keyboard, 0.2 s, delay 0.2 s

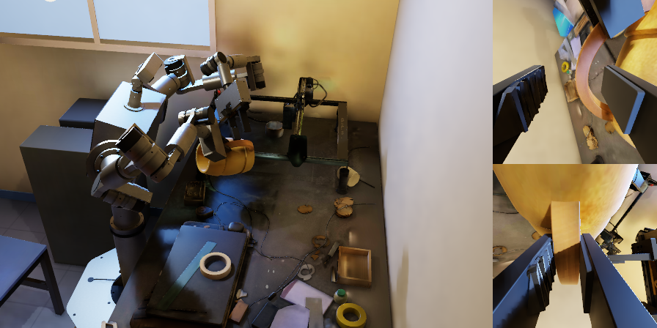R -71 902 1425, 35 69 63, -25 -58 78, 19. L -17 873 1467, 26 58 -77, -55 75 38, 54. Camera 1265, 0 56 83, 100 0 0

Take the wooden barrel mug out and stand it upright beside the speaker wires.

R> x19 L> a1 r6 w3 z18
